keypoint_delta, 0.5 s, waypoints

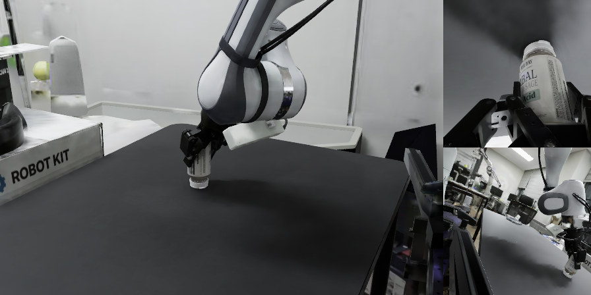R -48 373 920, -35 86 36, -73 -1 -68, 50. Camera 435, 0 35 94, 100 0 0

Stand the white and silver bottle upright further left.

R500501501472499471533501527
